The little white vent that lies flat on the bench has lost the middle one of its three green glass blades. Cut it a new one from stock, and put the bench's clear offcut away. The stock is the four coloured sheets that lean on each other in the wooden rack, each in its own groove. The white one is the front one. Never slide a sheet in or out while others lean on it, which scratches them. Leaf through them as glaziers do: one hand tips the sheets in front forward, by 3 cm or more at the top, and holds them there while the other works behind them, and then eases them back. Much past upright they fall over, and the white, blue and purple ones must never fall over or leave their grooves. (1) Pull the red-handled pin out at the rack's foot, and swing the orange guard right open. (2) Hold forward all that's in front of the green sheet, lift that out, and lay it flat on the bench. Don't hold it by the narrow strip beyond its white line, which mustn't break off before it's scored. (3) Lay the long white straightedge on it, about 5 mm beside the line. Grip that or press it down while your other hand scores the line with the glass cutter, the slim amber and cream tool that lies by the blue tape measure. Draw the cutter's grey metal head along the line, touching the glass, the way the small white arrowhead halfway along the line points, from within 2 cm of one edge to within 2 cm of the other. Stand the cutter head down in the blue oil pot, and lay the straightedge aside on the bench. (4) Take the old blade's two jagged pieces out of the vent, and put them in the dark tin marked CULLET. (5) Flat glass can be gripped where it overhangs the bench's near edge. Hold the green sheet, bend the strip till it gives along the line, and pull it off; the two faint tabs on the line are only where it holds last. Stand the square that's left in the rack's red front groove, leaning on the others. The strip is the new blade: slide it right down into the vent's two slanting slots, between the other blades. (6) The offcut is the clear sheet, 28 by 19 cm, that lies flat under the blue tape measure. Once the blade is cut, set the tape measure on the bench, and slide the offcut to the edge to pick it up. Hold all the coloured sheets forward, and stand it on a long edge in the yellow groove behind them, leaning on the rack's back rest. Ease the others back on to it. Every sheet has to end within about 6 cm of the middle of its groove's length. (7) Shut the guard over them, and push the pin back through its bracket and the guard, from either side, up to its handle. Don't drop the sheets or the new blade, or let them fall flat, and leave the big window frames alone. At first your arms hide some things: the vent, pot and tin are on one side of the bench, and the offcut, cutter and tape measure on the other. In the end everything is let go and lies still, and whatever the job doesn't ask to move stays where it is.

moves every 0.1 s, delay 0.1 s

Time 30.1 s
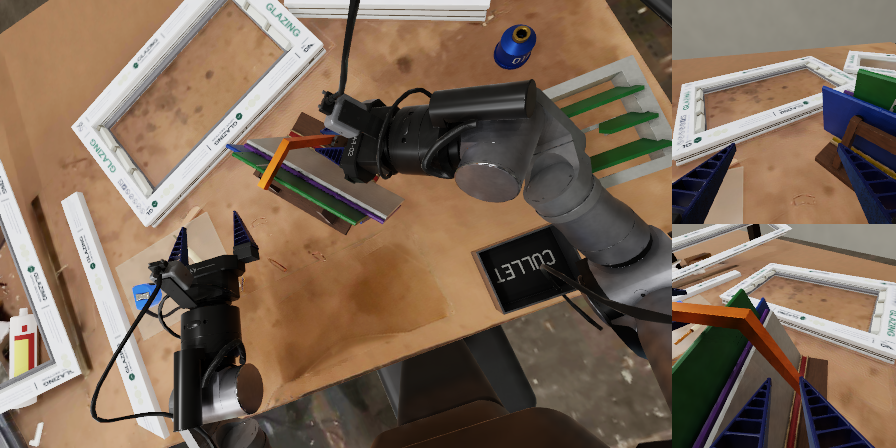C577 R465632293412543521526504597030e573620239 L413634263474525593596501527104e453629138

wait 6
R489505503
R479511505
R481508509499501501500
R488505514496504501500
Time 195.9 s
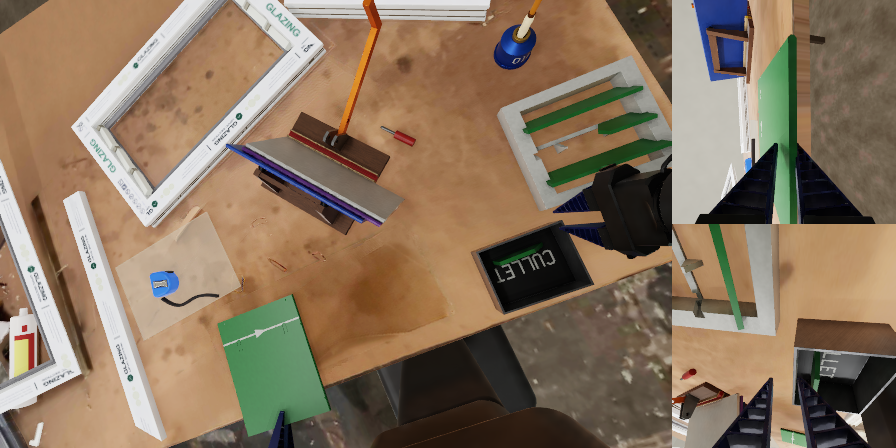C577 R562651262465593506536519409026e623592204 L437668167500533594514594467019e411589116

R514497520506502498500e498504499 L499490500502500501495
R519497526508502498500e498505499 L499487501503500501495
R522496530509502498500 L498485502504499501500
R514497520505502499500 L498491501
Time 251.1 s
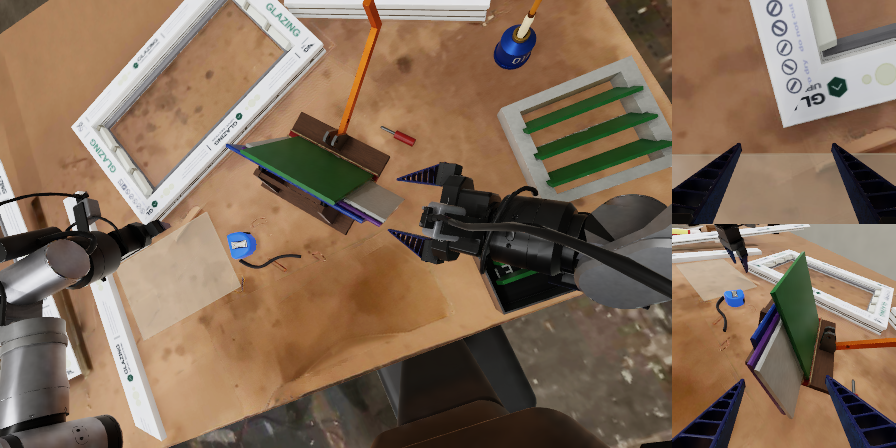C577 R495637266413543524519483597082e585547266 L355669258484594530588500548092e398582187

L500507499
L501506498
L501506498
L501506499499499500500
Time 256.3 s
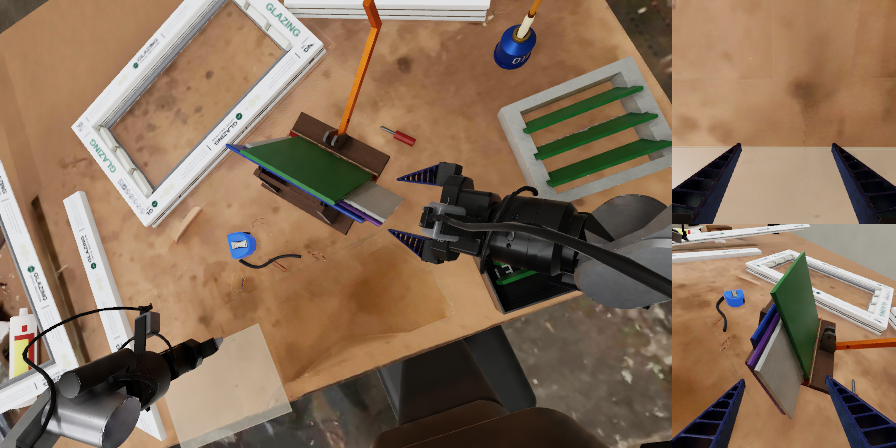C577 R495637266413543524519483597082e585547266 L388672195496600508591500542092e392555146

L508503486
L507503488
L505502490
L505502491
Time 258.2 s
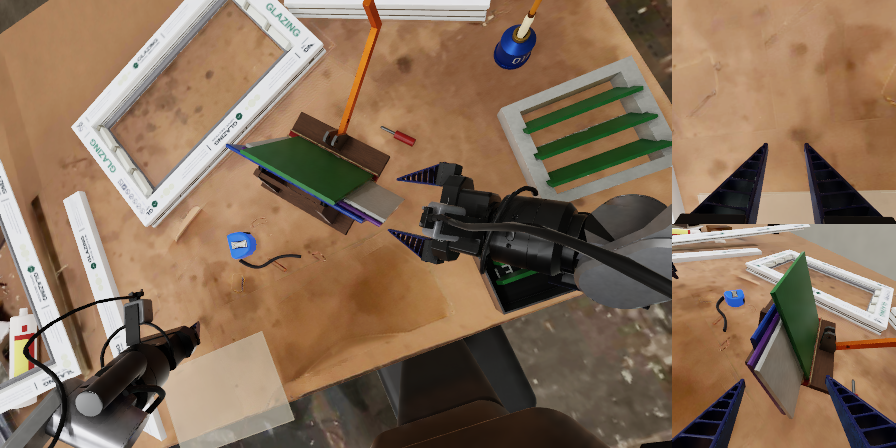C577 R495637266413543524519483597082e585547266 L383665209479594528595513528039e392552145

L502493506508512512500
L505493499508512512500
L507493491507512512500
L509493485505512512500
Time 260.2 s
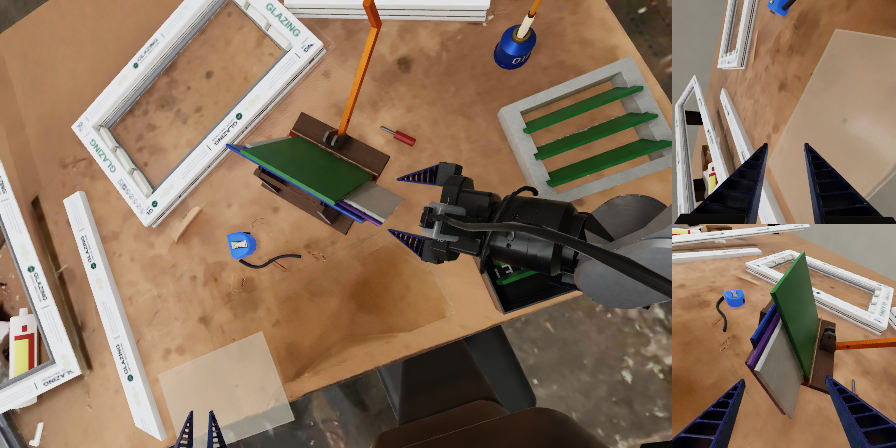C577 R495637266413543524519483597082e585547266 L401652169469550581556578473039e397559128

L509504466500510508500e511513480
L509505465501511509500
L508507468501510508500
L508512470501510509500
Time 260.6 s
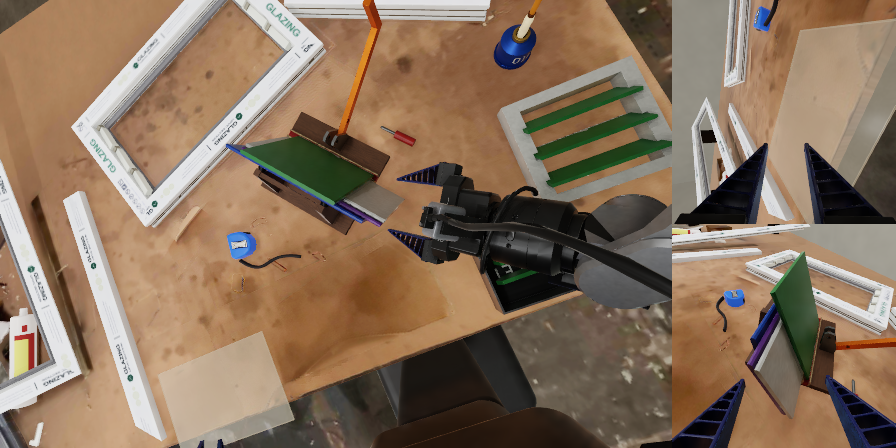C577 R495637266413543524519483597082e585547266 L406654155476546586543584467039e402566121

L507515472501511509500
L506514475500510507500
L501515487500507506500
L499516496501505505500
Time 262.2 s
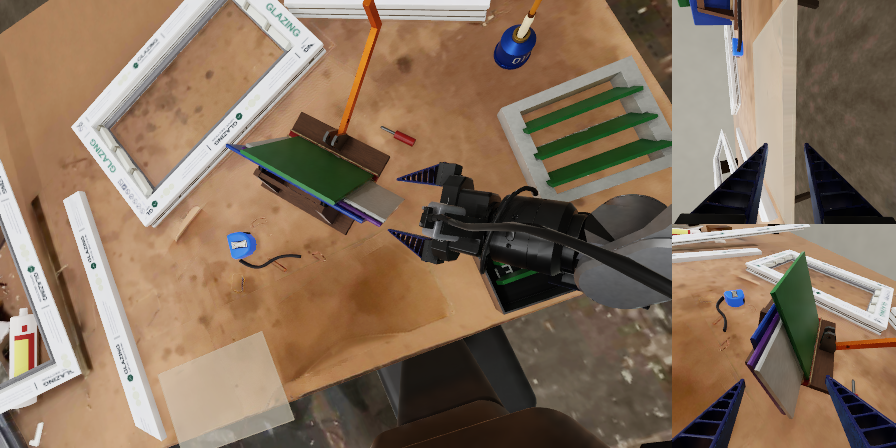C577 R495637266413543524519483597082e585547266 L408669144488540591518591462039e413584111

hold
L498504508500500501500
L496508516
L495508521
L496507521
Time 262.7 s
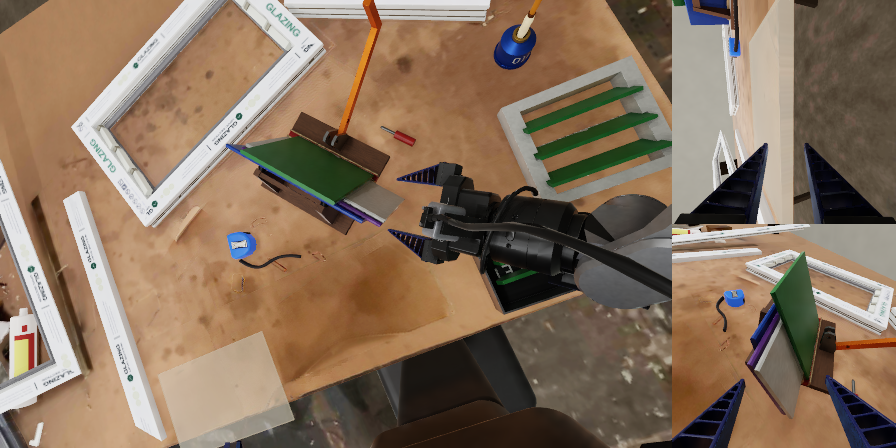C577 R495637266413543524519483597082e585547266 L408671148488540591518591462039e413585112

L497504518501501501484
L497501517503501501484
L497492510505500502482
L499484504507500503490
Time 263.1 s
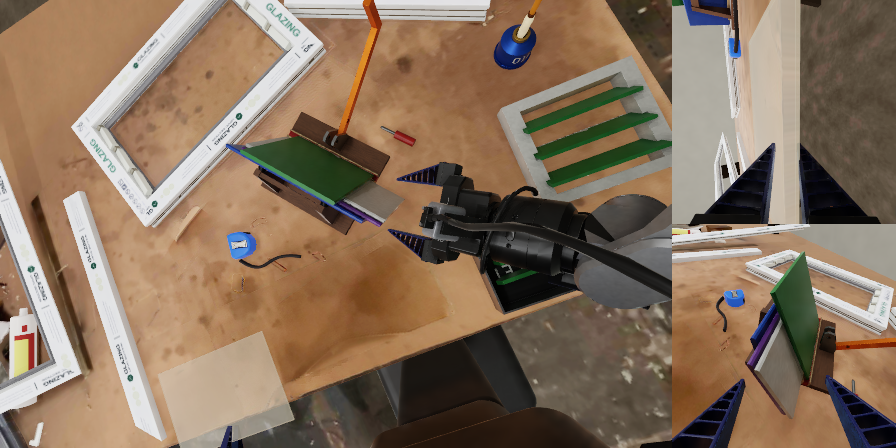C577 R495637266413543524519483597082e585547266 L406672155488538592516592464022e411585114

L499480501507500503490
L499481502506500502495
L499480503505500502493
L498480504505500502495
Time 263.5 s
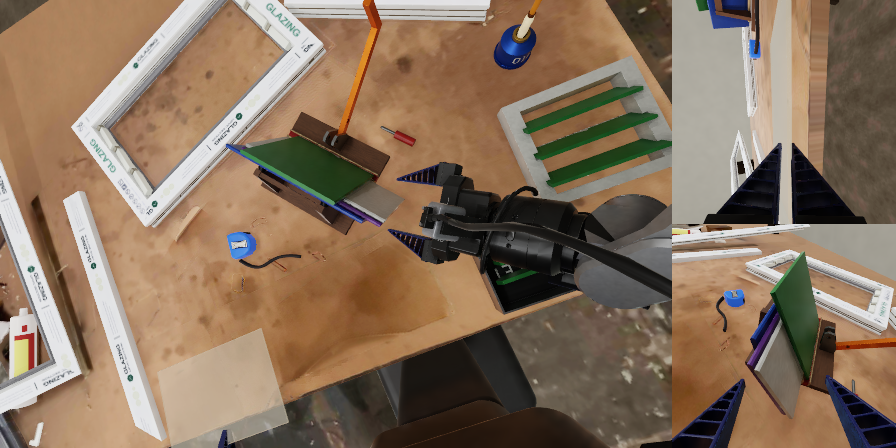C577 R495637266413543524519483597082e585547266 L406665155487529595513595472010e412585113

L498488503503500501492e501493496
L499495501501500500495e502496496
hold
hold
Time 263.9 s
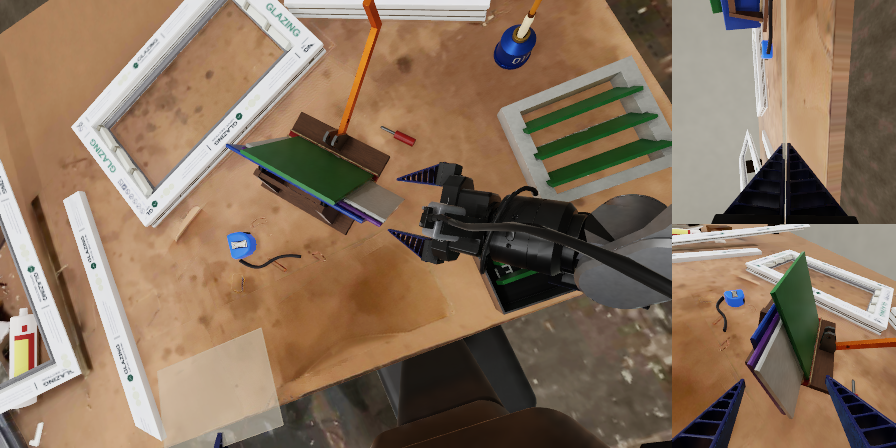C577 R495637266413543524519483597082e585547266 L406661156486526596512596476004e412582112

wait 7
R494503500 L498489507501499500497
R489505500 L496478515501497500497
R483508502 L494480527504494500497
R481510505 L494488536507491500497
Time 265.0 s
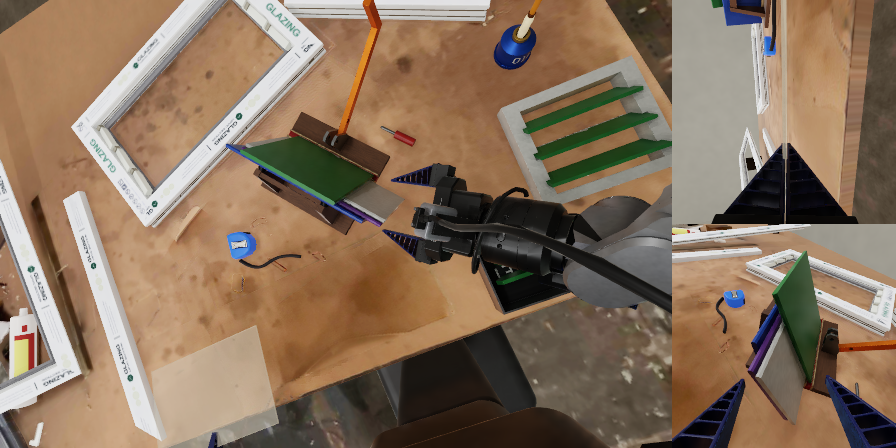C577 R492639266413543524519484597082e581549268 L404657159483527595513596475004e409578113

R482508505 L495492535507492500497
R484508505 L494491536507492500497
R483508505 L493492537506491499497
R482509506 L492490540507491499497
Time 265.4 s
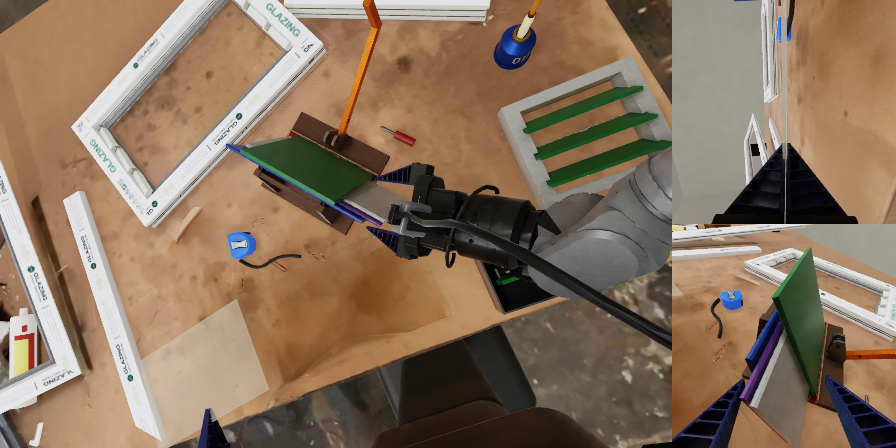C577 R485642268413543524519483597082e573552270 L402656172471521593515597482004e408578115

R488505504 L496492527505495499497
R496502504500500500492 L495490527505495498497
R499502505500500500492e507504499 L491490532505493498497
R498503506500500500495e508505499 L490485540507492497497
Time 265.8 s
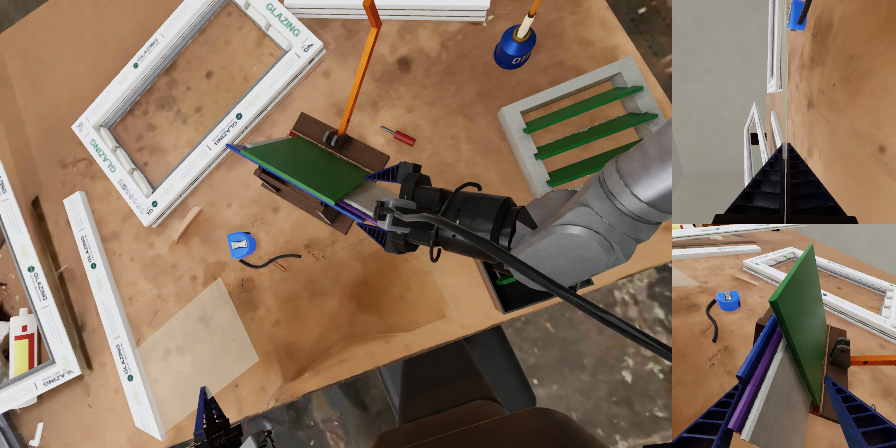C577 R481644269413543524519483597077e569554271 L399654183462519591520597488004e407580116

R499502505 L494488526505495498497
R502500506 L495488526505496497497
R504500508 L490487532504493496497
R505501509 L489481539505493496497
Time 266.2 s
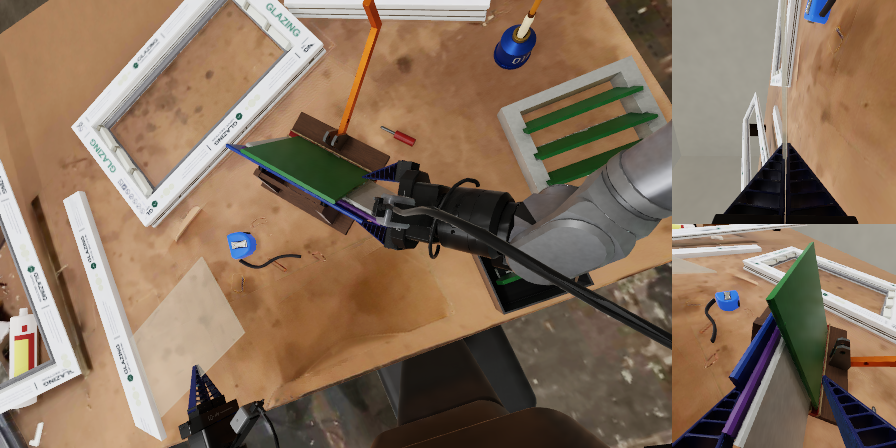C577 R481645270413543523518484597075e572555271 L395652193454518587526596494004e405581119

R504501508 L494485527505496497497
R505501508501501500489 L494485526504496496497
R505501508501501500489 L490484531503493494497
R506502510500501499494 L490477539505493493497
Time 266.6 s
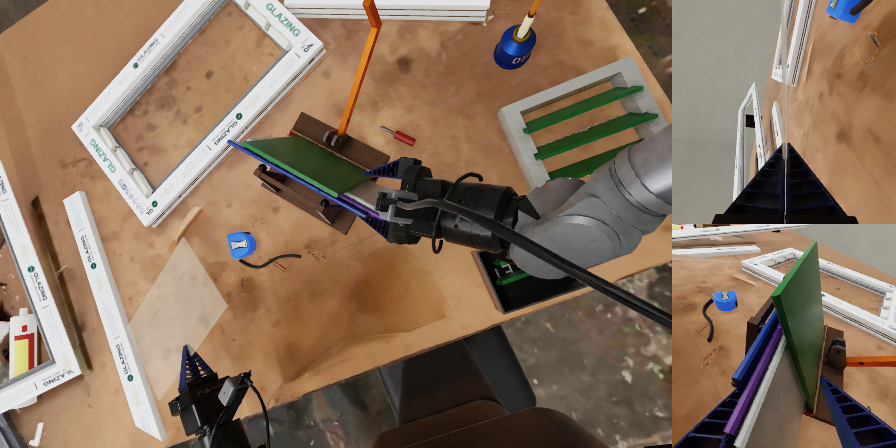C577 R482644272412542524518483597069e573555271 L392649204448520583534594499004e403581122

R505502506 L494482527504496496497
R505501507e508501498 L494481525503496496497e497499505
R506501508 L491481529502494493497e495499508
R507502510 L491474536504493492497
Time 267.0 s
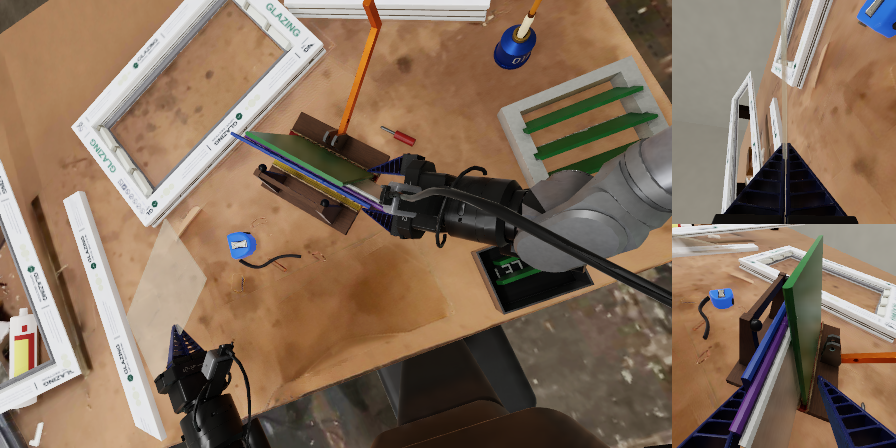C577 R483645274413543523518483597066e575554270 L388645214443524578543590503004e401581125

R505502507 L492473536503493491497
R502501503 L492471536503493490497
L493472533503494492497
L494471533503494492497
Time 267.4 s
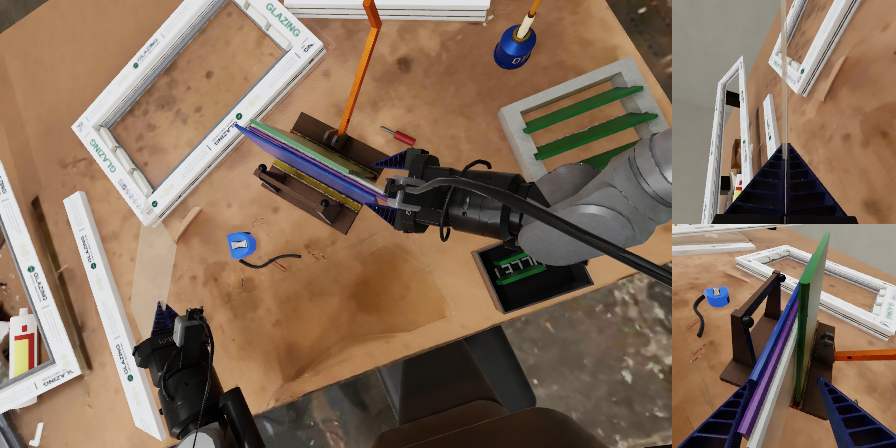C577 R485645276413543524518483597066e577555270 L385638226439534571556582509004e398580132

L494471534502492489497
L495472529503494492497
L497470529503494493497
L497472529500492489497
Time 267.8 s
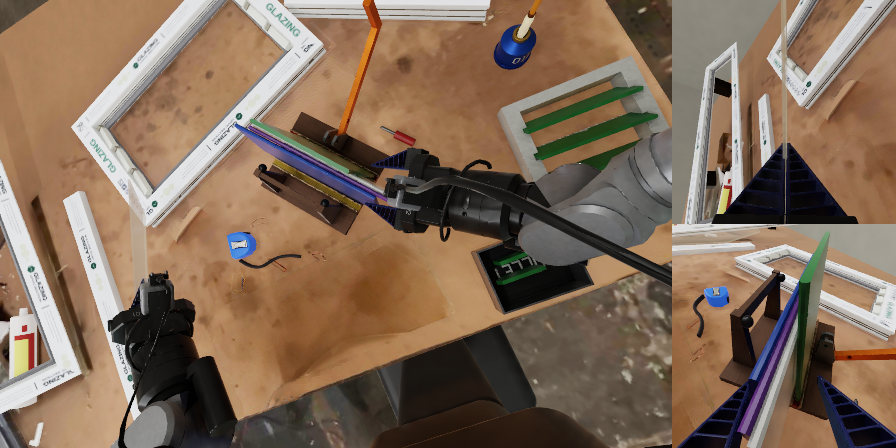C577 R485645276413543524519483597066e577555270 L383631236438544564567573515004e394580141

L497472526502495493497
L496470525502493493497
L499475526499490488497
L498474524503494493497
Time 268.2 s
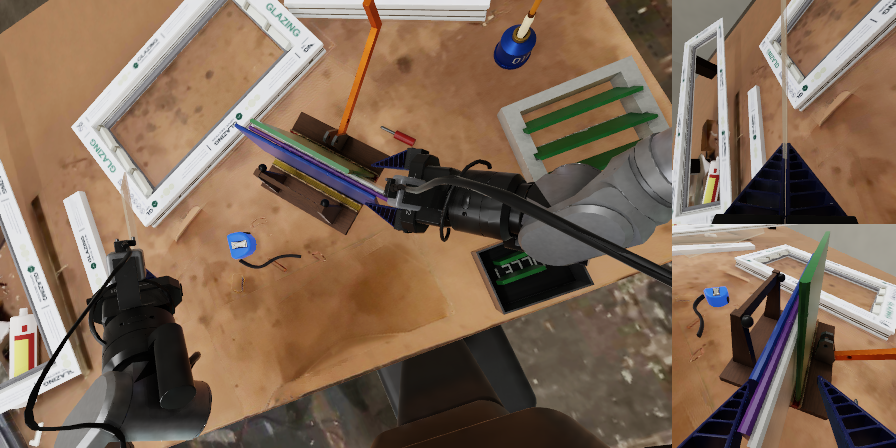C577 R485645276413543524519483597066e577555270 L383625244440557556576561520004e393582152

L499474522502493493497
L504478521498490488497
L508467530501489487497
L508468528500488487497e505480549
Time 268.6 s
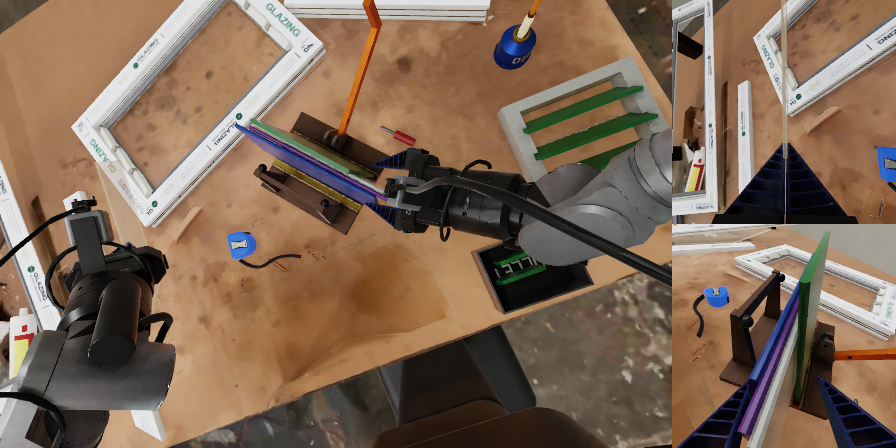C577 R485645276413543524519483597066e577555270 L385617253443567547582549529004e393583168

L512471525499488486497e504465544
L513470524500487487497
L517472522500487488497
L522475521499488487497e512457532
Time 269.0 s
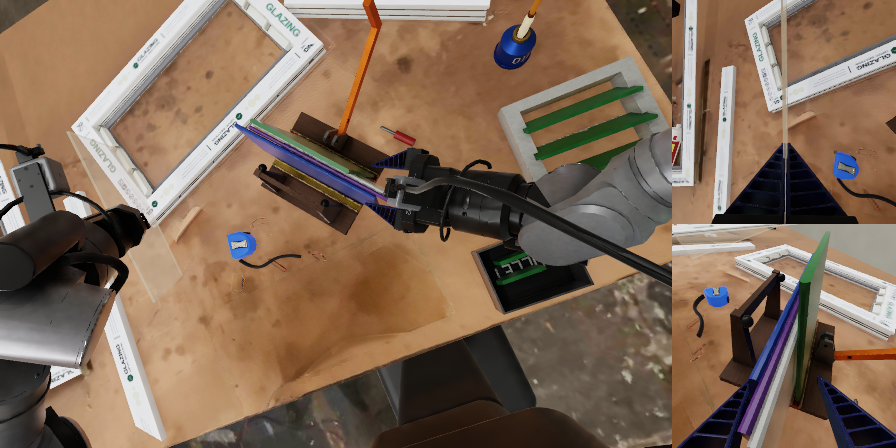C577 R485645276413543524519483597066e577555270 L392608262452580536585532543004e396572186

L524476519500487488497
L525477519500487489497
L517485513500492493497
L517485511501492494497
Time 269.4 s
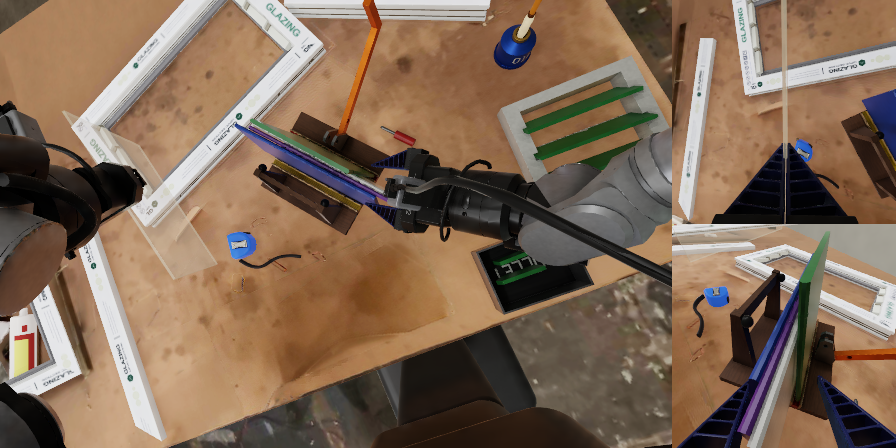C577 R485645276413543524519483597066e577555270 L402601269462588527581518557004e402559198

L526486511501489491497e516478516
L524486512501492493497
L522487510502492494497
L529489509501490493497
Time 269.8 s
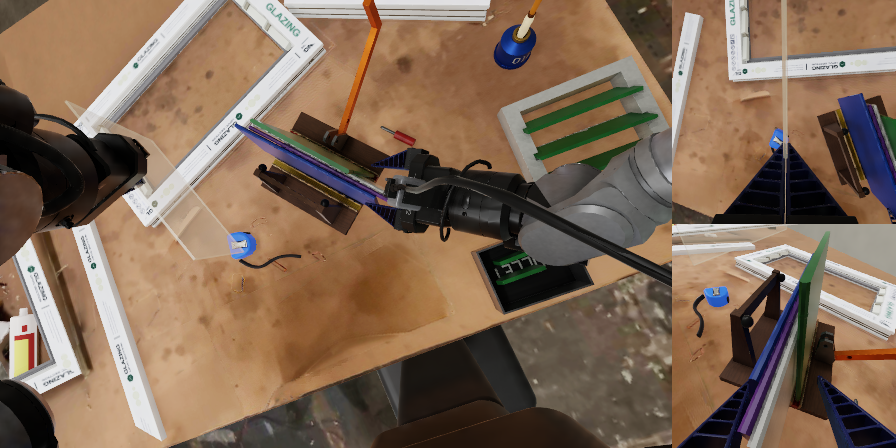C577 R485645276413543524519483597066e577555270 L411597272469592523574508567004e407552204

L531488510502492493497e516482512
L529488510503491494497
L531489509503490494497
L533491508502492493497
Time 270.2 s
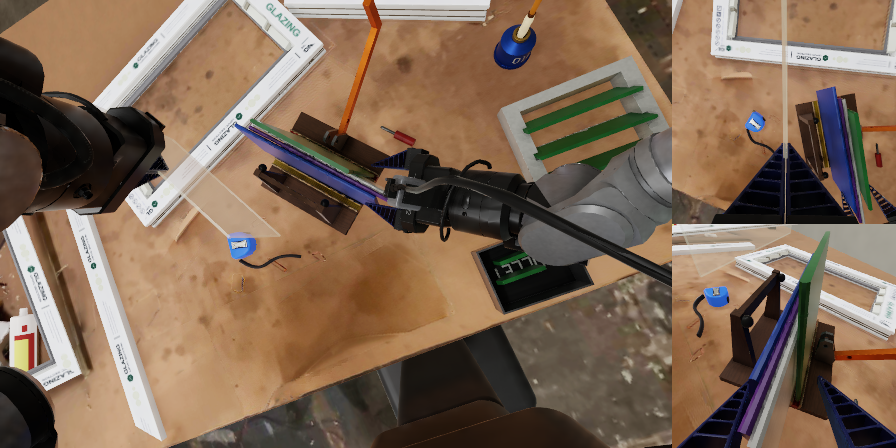C577 R485645276413543524519483597066e577555270 L424594276475595521564499577004e412548208

L519493505502495496497e508485502
L514494504502496498497e506483499
L513493504502495499497
L518494504502496497497
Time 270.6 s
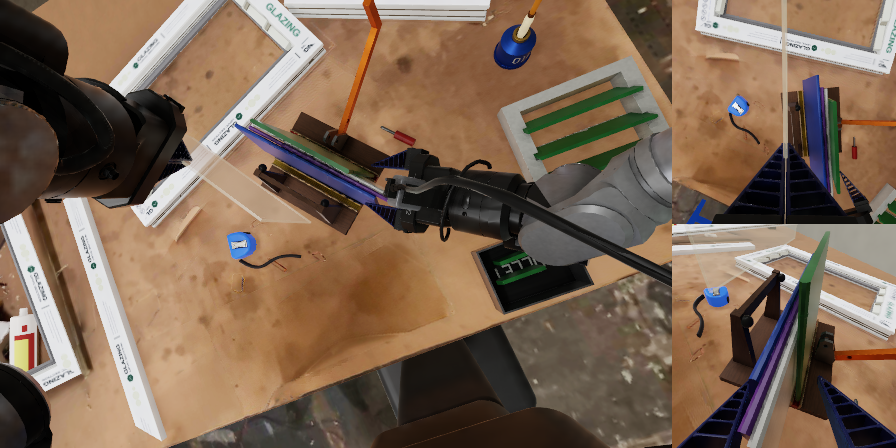C577 R485645276413543524519483597066e577555270 L433593278480596521556494582004e416544210

L515495504502497497497
L511494504502498498497e505485498
L510495504502498499497e505482497
L504494503
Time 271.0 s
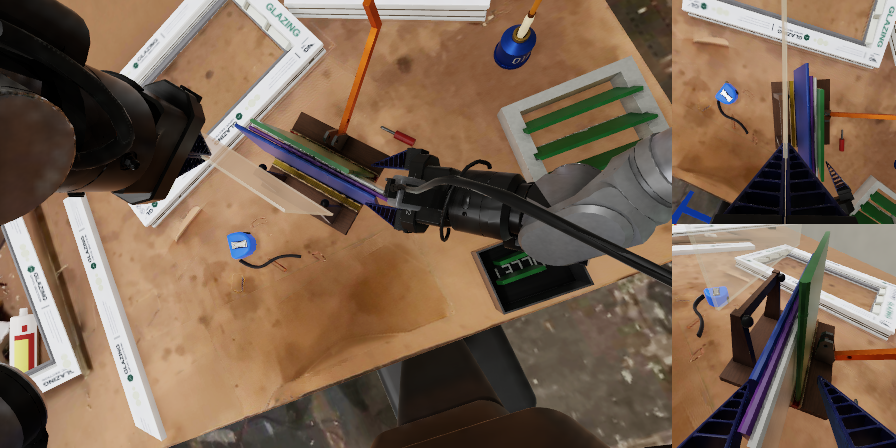C577 R485645276413543524519483597066e577555270 L439592279483596522553490584004e418542211

L504495502501498500497
L506496502
L507496502501499499497e504490498
L506496502501499499497e504488497
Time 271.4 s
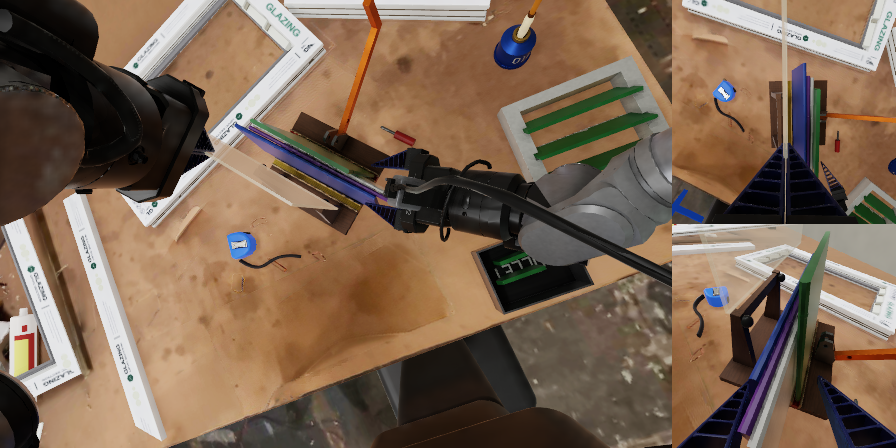C577 R485645276413543524519483597066e577555270 L441592279483596522550489586004e420539211

L501494503
L499496502
L500496502
L500496501
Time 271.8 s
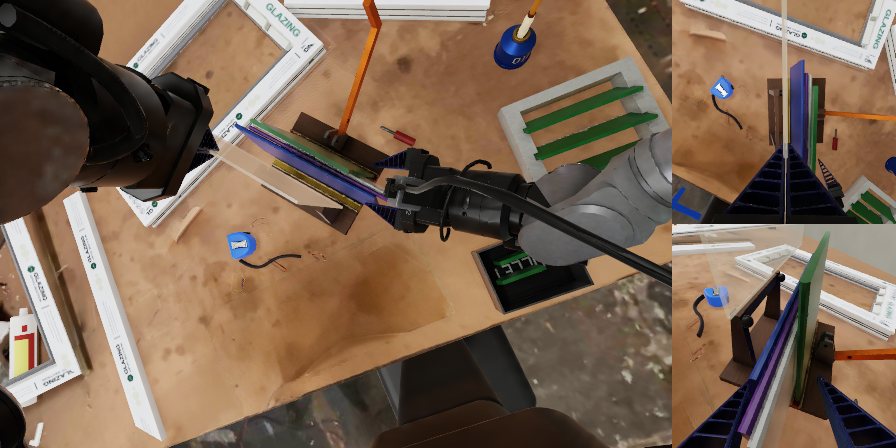C577 R485645276413543524519483597066e577555270 L442592279484596522549489586004e421537211

L500496501
L500497501
L500496501
L500496501
L503502508500500501497
L506507514498500502497
L506518513
L502525509499499502497
L500533505
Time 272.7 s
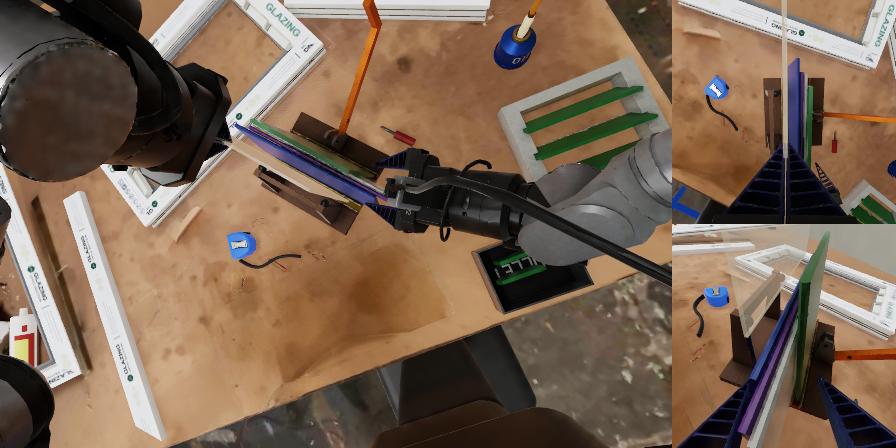C577 R485645276413543524519483597066e577555270 L444597283482596519549492587004e425539215

L502534503
L500520502
L501517502499501501497e503502502
L502519504e504502503
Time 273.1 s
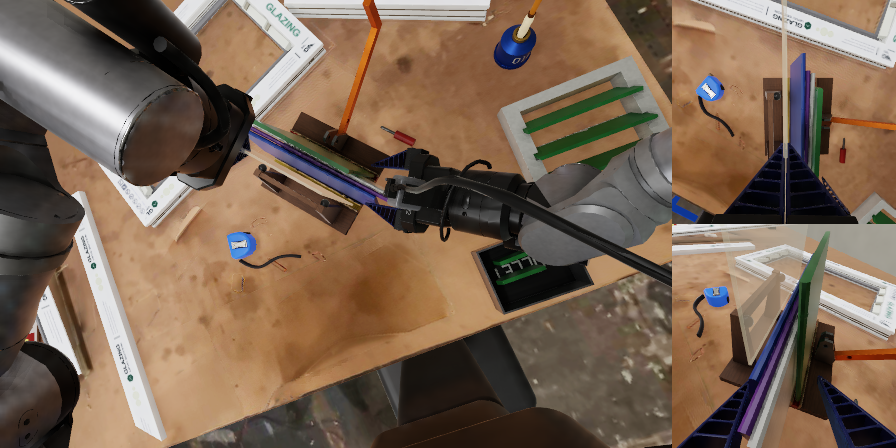C577 R485645276413543524519483597066e577555270 L444609284482597518549493587004e424545216

L500520502
L500510502
L501508502
L501508503
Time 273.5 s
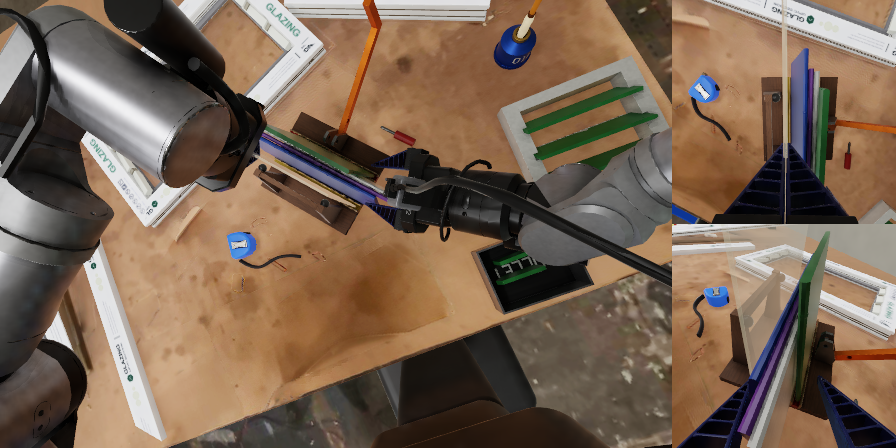C577 R485645276413543524519483597066e577555270 L444616285481597517549494587004e425546217

L500509502500500501497
L500507502
L501505502
L500505502
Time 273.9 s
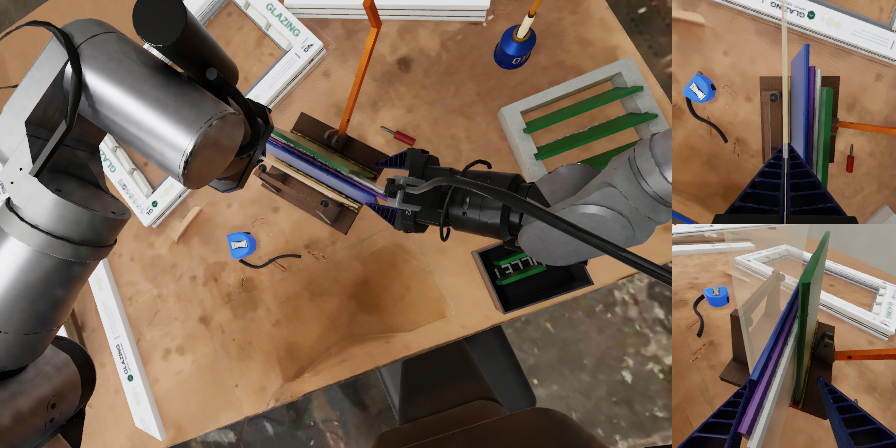C577 R485645276413543524519483597066e577555270 L445620285481597517549494587004e425548218

L500505502500501501497
L500505502
L500502503
L500499503
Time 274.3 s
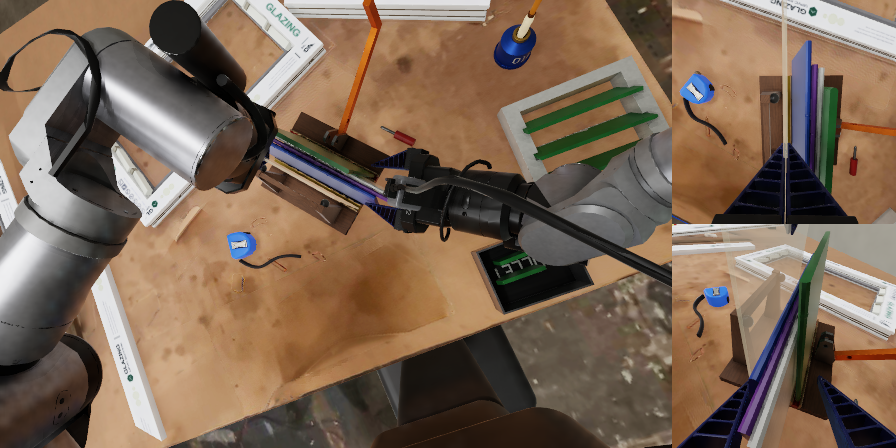C577 R485645276413543524519483597066e577555270 L445623285481597516549495587004e425549218

L500498502
L499498502
L499498502
L499497502
L500497502
L500497502
L500497502
L500497502
L500497502
L500497502
L500497502
L500498501
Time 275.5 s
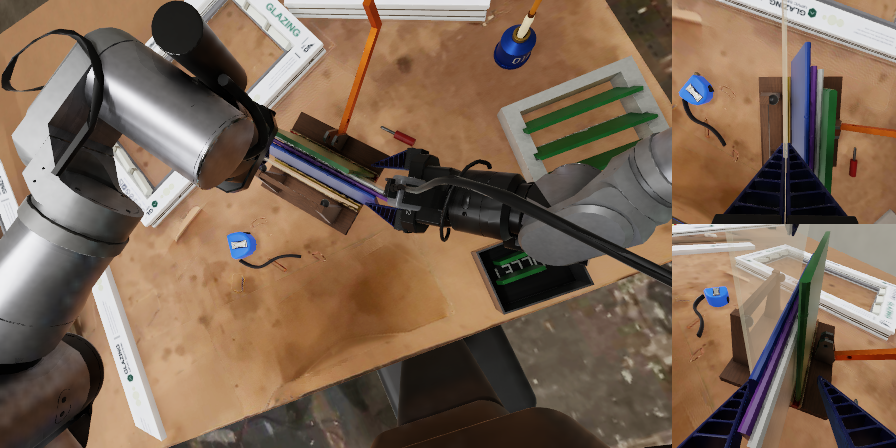C577 R485645276413543524519483597066e577555270 L445623286481597517549495587004e425550218

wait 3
L501502500
L501504500
L501506500
L500507499
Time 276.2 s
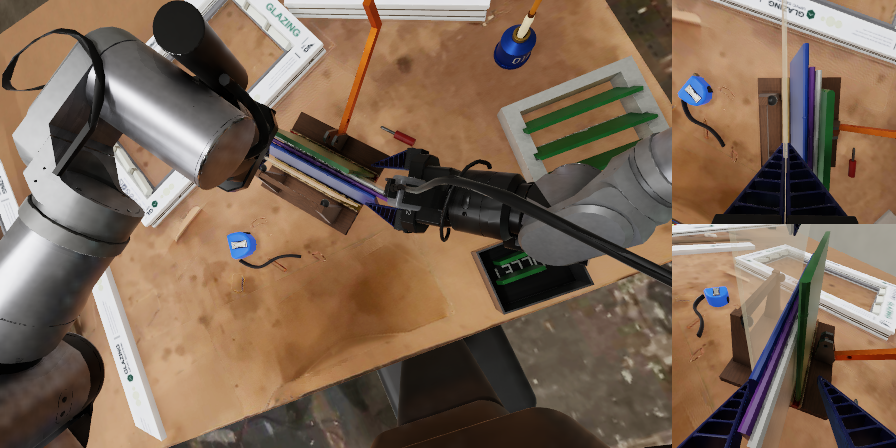C577 R485645276413543524519483597066e577555270 L445624286480597517549495587004e425550218

L500507499
L500507499
L500507500
L500507500
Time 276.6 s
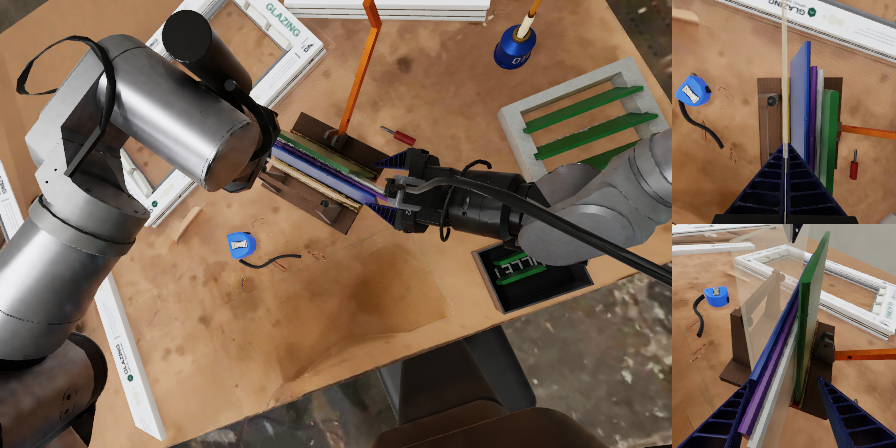C577 R485645276413543524519483597066e577555270 L445626286480597517549495587004e425551218

L500506500
L499506500
L500505499
L500500500
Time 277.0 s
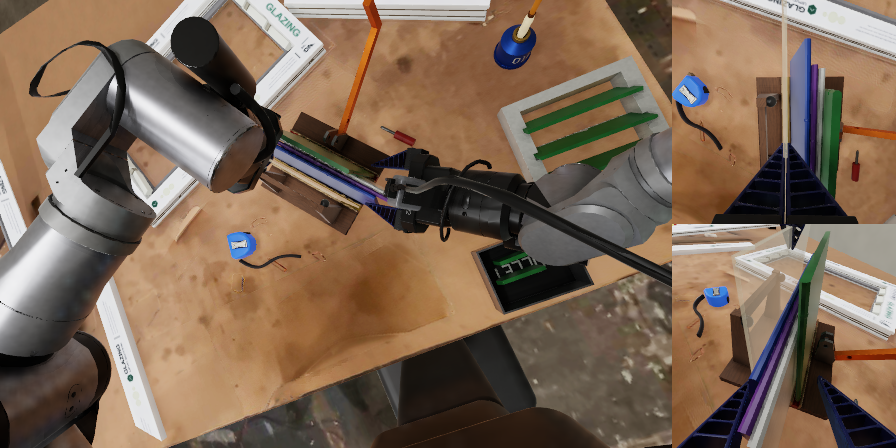C577 R485645276413543524519483597066e577555270 L445627286480597517550495587004e425552219

hold
hold
hold
hold
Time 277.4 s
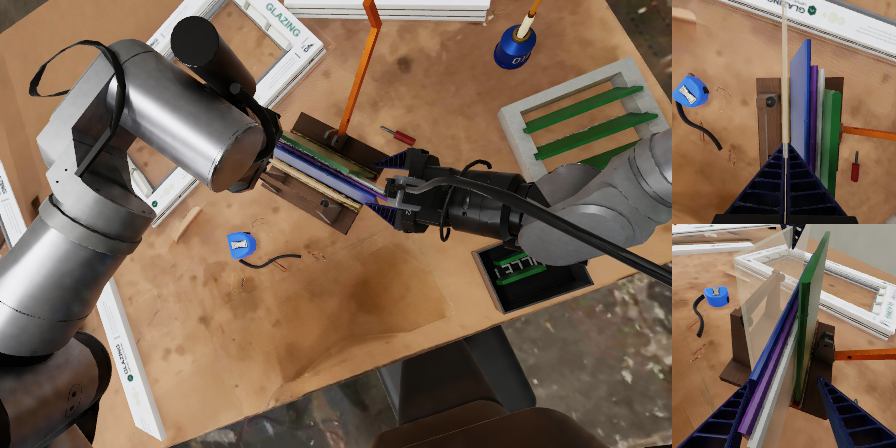C577 R485645276413543524519483597066e577555270 L445627286480597517549495587004e425552218

L499501497501500499497
L498501494503500498497
L498501495
L498501495502501499497
L498501495503500498497
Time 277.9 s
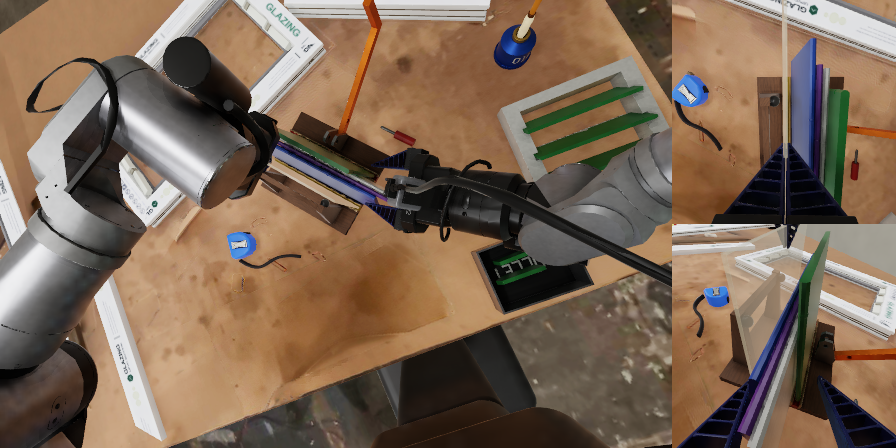C577 R485645276413543524519483597066e577555270 L444627284482596520549491587004e422551216

L498501495
L500501498500500500514
L501501500500501500514
L500501500500500500510
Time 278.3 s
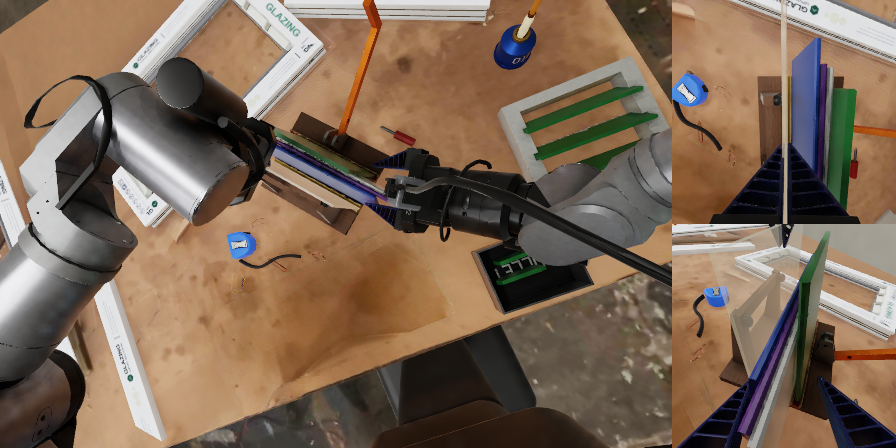C577 R485645276413543524519483597066e577555270 L444627283483596522549489586010e419551214

hold
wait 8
L499485498
L497469496
L488467490501501499536
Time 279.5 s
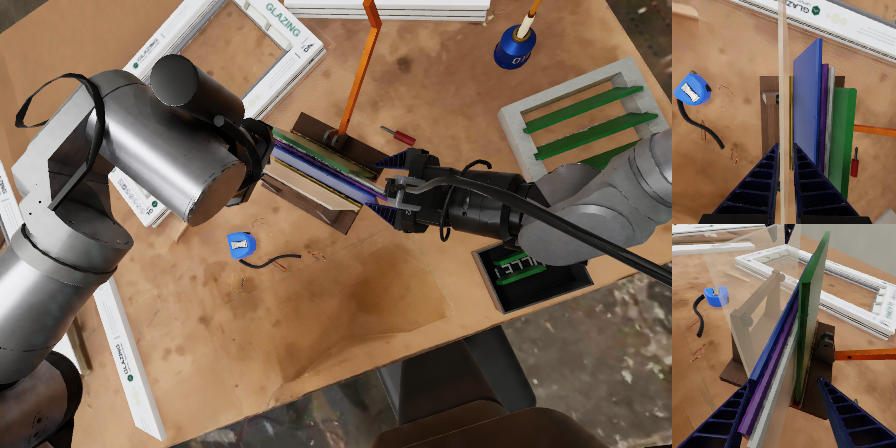C577 R485645276413543524519483597066e577555270 L443624282483596521549490587016e418549213

L480475482500501499536
L475487476500500500523
L476493476
L475497475
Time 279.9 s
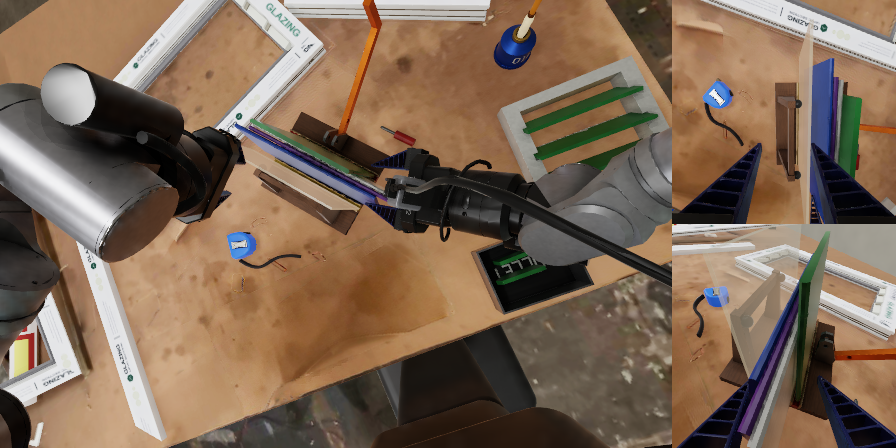C577 R485645276413543524519483597066e577555270 L435615275484596522549488586051e411544205

L485498484
L485498484
L479497479
L475497477
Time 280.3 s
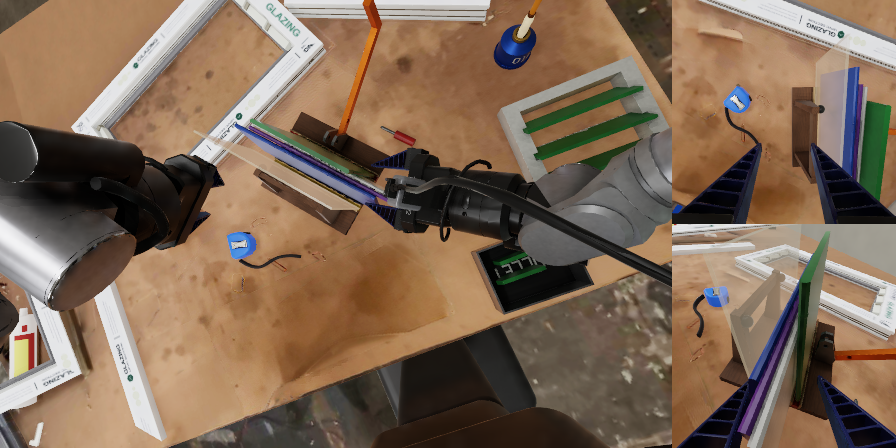C577 R485645276413543524519483597066e577555270 L426614267484596523549488586051e404543196

L485498484e489504484
L488499487e491504487
L488499488
L487498488
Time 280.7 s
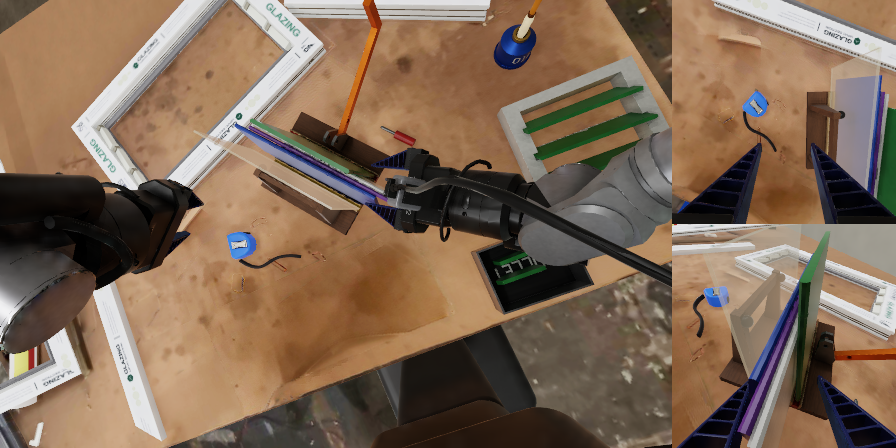C577 R485645276413543524519483597066e577555270 L419613260484596522549488586051e399544188

L491498490
L493499492
L495499494
L495499495
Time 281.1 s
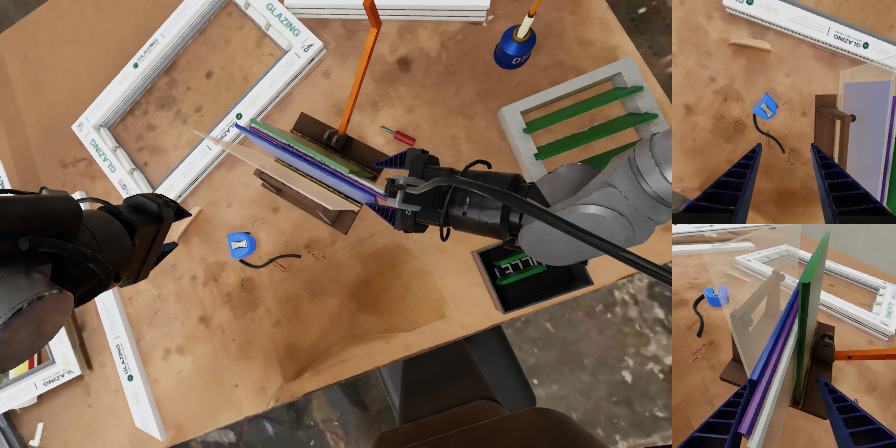C577 R485645276413543524519483597066e577555270 L415613256483596522549488586051e397543183

L495499495
L495500495
L495499495
L498499496
